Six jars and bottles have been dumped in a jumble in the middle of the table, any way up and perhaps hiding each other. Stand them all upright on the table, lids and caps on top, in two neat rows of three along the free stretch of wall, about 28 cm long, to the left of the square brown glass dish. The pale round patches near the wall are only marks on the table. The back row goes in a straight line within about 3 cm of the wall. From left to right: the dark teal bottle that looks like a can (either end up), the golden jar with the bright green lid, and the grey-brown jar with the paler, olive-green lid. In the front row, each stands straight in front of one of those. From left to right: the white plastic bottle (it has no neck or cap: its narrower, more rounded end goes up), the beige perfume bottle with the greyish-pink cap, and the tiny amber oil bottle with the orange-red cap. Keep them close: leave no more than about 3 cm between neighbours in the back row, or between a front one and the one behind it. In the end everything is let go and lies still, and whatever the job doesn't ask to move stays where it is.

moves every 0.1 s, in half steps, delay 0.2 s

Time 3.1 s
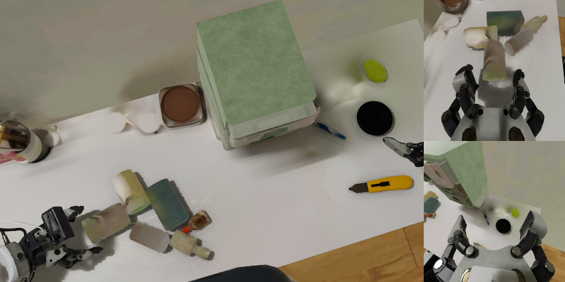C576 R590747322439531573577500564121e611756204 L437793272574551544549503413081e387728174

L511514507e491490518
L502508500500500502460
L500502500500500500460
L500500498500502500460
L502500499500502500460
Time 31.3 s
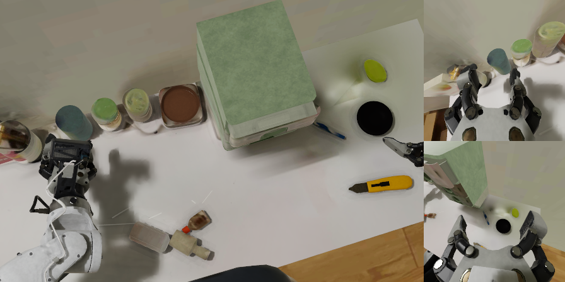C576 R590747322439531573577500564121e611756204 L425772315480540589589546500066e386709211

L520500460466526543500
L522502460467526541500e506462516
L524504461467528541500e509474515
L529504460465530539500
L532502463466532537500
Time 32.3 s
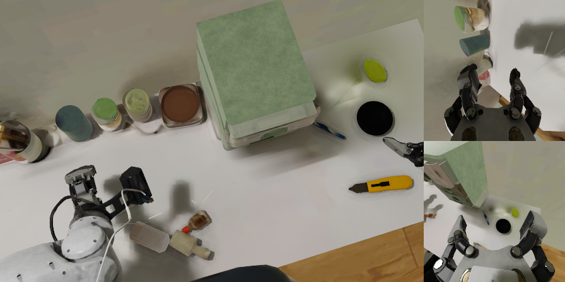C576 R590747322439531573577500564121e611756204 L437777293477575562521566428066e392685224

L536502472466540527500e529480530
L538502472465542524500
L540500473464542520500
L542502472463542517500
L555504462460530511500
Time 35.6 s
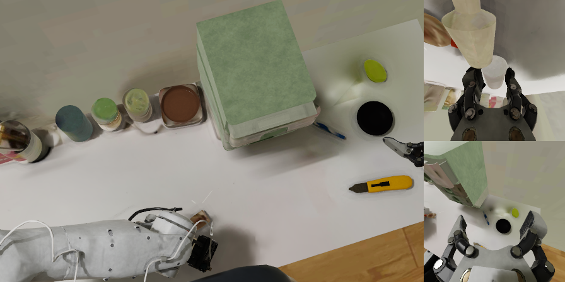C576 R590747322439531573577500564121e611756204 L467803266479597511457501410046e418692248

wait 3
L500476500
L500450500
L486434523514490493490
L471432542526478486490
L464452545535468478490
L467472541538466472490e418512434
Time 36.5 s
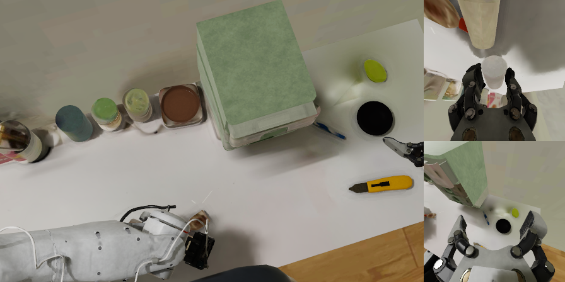C576 R590747322439531573577500564121e611756204 L464794268481597516462507408046e413688244

L465486532533464469490e421526428
L467490531531464467490
L467492533531466467490
L465496530528466464490
L463496532527468459490
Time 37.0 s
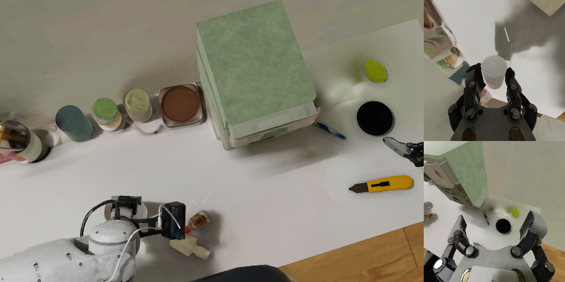C576 R590747322439531573577500564121e611756204 L456787281497590544499544410046e394689227

L461496531527468459490
L459500531523468458490
L461500533521472456490e473540427
L457498539522474454490e480540431
L457500539521474452490
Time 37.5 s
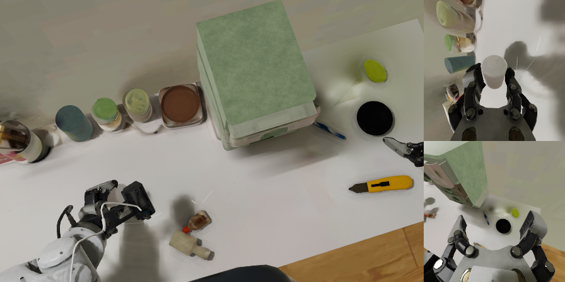C576 R590747322439531573577500564121e611756204 L447784290514574566542556428046e383696208

L455502538519476449490
L455502538519478449490
L455506538515480450490
L457506539515484448490
L458508543513488450490
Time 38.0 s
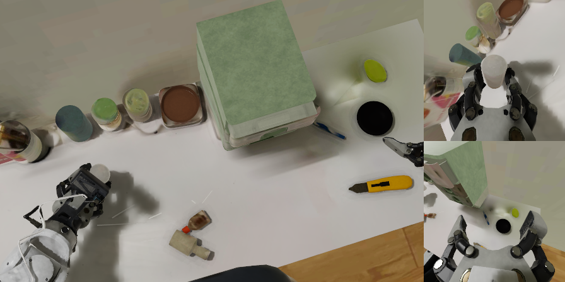C576 R590747322439531573577500564121e611756204 L438782300529550582578538450045e381705197

L460512544511490449490
L467524547509494463490
L476538547506496475490
L491534535503498488490e520544528
L499530520e515532516
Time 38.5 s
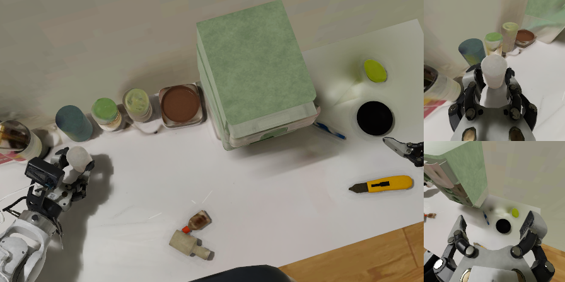C576 R590747322439531573577500564121e611756204 L429785311538526589591506459045e383714201

L501516511
L503504505
L501498504
L501498504
L501498502
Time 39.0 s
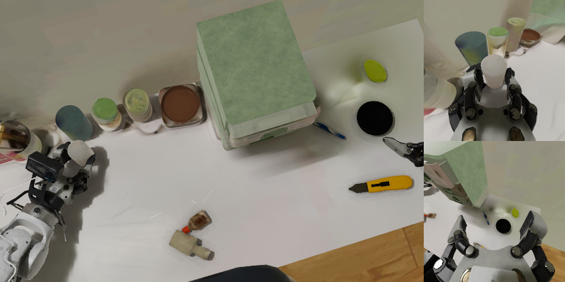C576 R590747322439531573577500564121e611756204 L428790315538525589591504460045e386719205

L501496502
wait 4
L500504500
L500510500
L500508500
L500510498
L499512498
L499512498
L498512500
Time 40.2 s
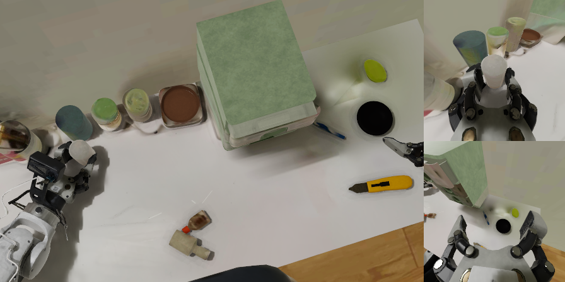C576 R590747322439531573577500564121e611756204 L428791315539524589591503460045e387720205

L498510500
L499510498
L499510498
L500512498
L499512498
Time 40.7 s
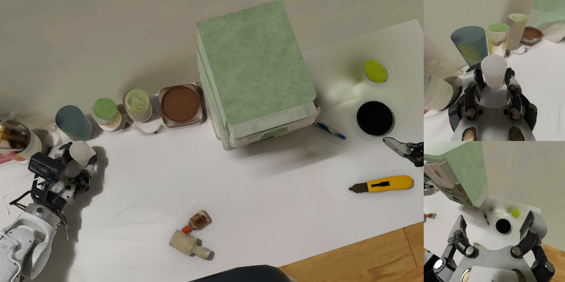C576 R590747322439531573577500564121e611756204 L428793315538524589591503460045e387722206

L499514498
L500500500500500500490
L500500500
hold
hold
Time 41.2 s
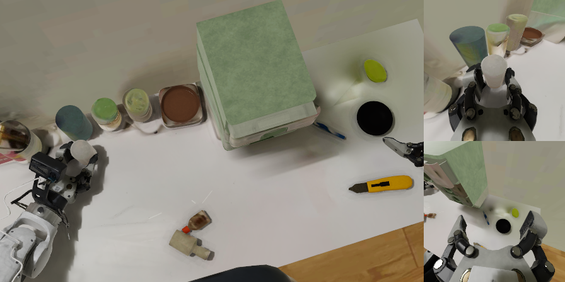C576 R590747322439531573577500564121e611756204 L429793315539523589591503460045e388722207

hold
L496502499500500500514
L498502500500500500511
L498502500500500500509
hold
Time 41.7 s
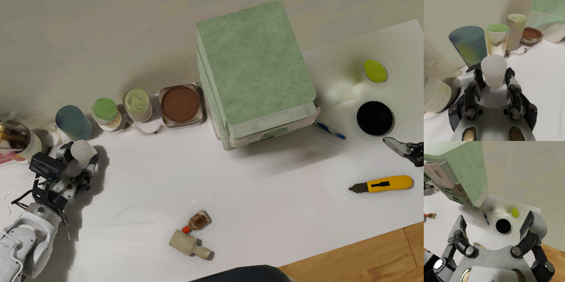C576 R590747322439531573577500564121e611756204 L429793315539523589591503460050e388722207

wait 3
L497476489
L491454479
L491428463499500512500
L497416448496502524500
L515426442491508537500
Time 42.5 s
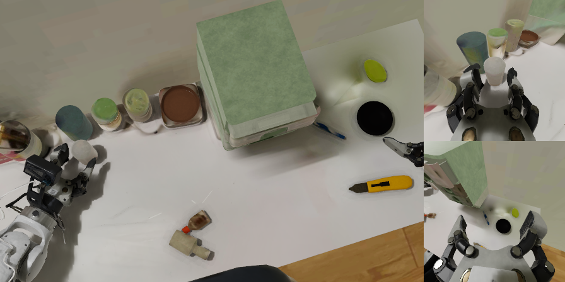C576 R590747322439531573577500564121e611756204 L427788312538524589591505460055e385718202

L529446441488512548500
L541460442487516550500
L543470445487518550500
L546478448485522550500
L552482451483524549500
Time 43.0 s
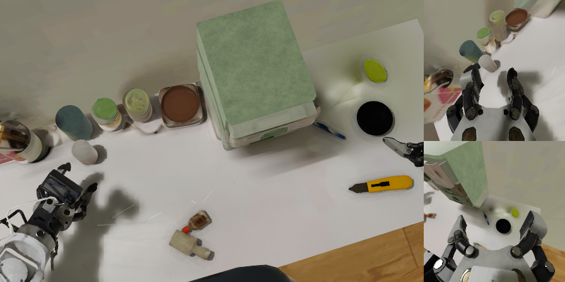C576 R590747322439531573577500564121e611756204 L433777297532549581579535449055e380703188

L555486454484526547500e500498515
L560490458482528545500e502504533
L564494460480532545500
L567494463479534542500
L566492467480536540500
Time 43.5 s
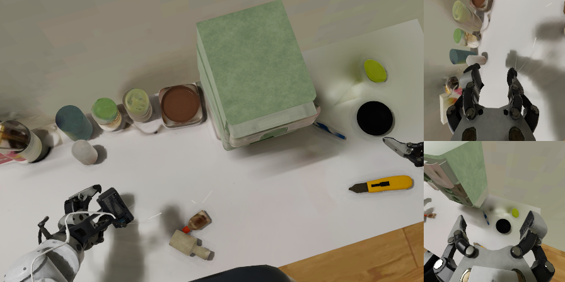C576 R590747322439531573577500564121e611756204 L445776284520574564544552426055e380700191

L568496470478538538500
L567498474475540535500
L564500475475540535500
L563500481475542533500
L565502479472542530500
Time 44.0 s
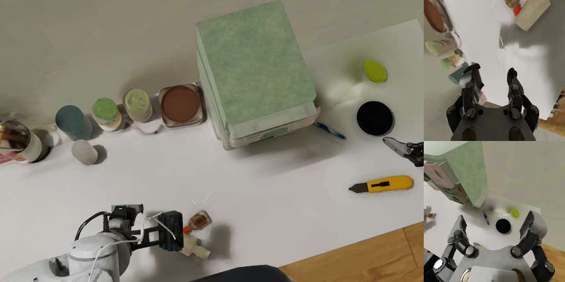C576 R590747322439531573577500564121e611756204 L462778273507592539498539408055e388698216

L567502482471540526500
L569502480472540522500
L564504483480530515500
L562504483485522511500e589456556
L549504486492512506500e573450539
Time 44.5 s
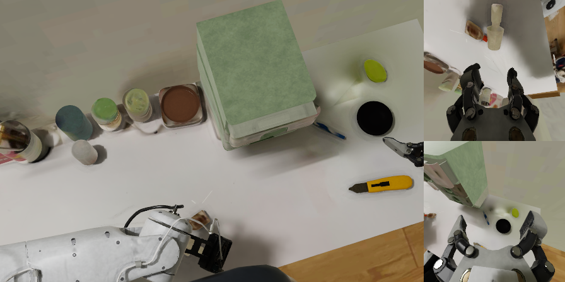C576 R590747322439531573577500564121e611756204 L478780265494599512458508410055e407694241

L528502495500506506500
L513502497
Le510490502
Le502488500
hold
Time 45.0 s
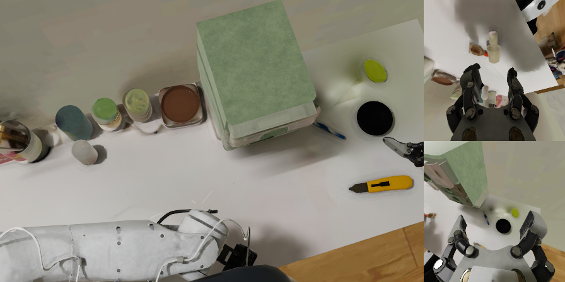C576 R590747322439531573577500564121e611756204 L488781261491599507450502413055e420688249

hold
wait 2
L500520502
L500540502
L499558496
L499564496e513530507
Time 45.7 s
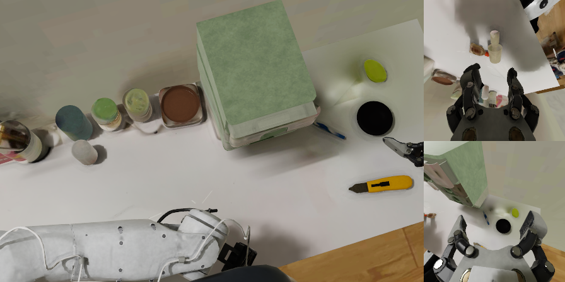C576 R590747322439531573577500564121e611756204 L487783262491599508451502413055e421688249

L500560494e513526507
L497552497
L499542498
L501536496
L501526496
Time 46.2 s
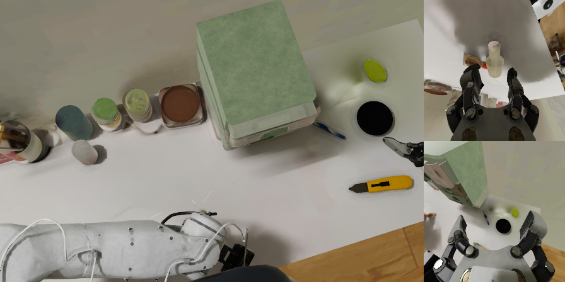C576 R590747322439531573577500564121e611756204 L487797262490599508451502413055e424696251

L501518496
L500510498498502500460
L500504500498502500460
L500502500500500500460
L500502500500500500462
